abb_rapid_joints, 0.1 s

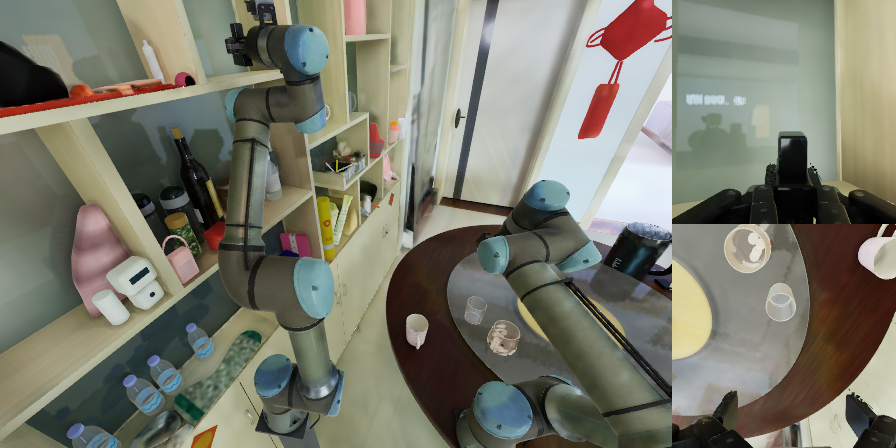R joints -71 -54 -113 -78 82 18, 374 -359 411, 45 1 -89, 0 100 1, 88. L joints -91 -91 -39 -41 141 189, 406 369 1028, 65 76 11, 76 -65 -2, 26. Camera -357 -14 996, 81 19 -55, 17 -98 -9
T_ROB_R: MoveAbsJ [-70.9,-54.2,-112.7,-77.9,81.7,17.8], vmax, fine, tool0;
T_ROB_R: g_MoveTo 87.6;
T_ROB_L: MoveAbsJ [-91.2,-90.8,-38.5,-41.2,140.7,189.2], vmax, fine, tool0;
T_ROB_L: g_MoveTo 26.1;

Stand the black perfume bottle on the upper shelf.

T_ROB_L: MoveAbsJ [-87.0,-93.1,-34.9,-46.3,137.8,185.1], vmax, fine, tool0;
T_ROB_L: g_MoveTo 0.4;
